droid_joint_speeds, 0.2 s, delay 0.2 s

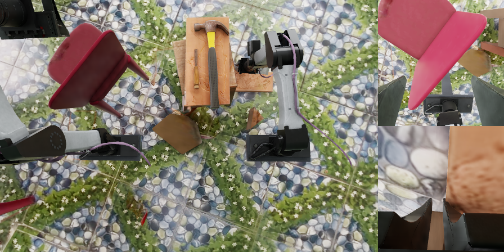R joints 5 177 92 9 -2 100, 425 -234 26, 24 5 -97, -97 10 -23, 14. L joints 12 86 110 -86 6 9, 281 358 672, 48 0 -88, 2 -100 1, 87. Camera 4 -10 1161, 9 4 -100, 0 -100 -4

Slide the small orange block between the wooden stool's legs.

[-0.01, 0.01, 0.00, 0.00, 0.00, 0.00, 0.84, 0.00, 0.00, 0.00, 0.00, 0.00, 0.00, 0.00]
